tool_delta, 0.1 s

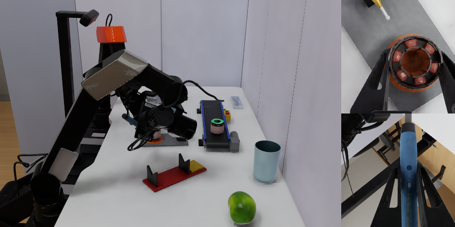R -98 452 958, -41 50 76, -20 77 -61, 15. L -55 539 1086, 56 76 -33, -50 -1 -87, 43. Camera 573, 0 40 92, 100 0 0

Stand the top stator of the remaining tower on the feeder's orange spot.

R500500500500500500485 L493501505500499501524
